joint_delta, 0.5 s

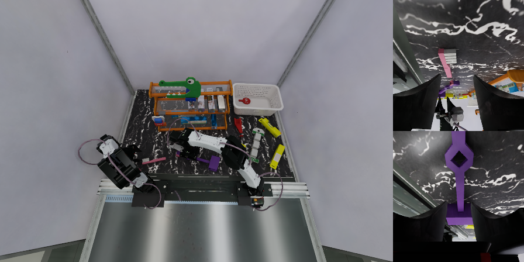R joints 64 128 107 -72 1 -11, 176 35 64, -2 -6 -100, 96 -27 0, 44. L joints 46 81 46 -59 12 -56, 170 388 65, 12 -20 -97, 97 24 7, 60. Camera -152 17 975, 49 2 -87, 3 -100 -1

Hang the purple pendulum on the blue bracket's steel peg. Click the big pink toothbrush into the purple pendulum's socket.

R500499501500500500499 L506508500470499500501
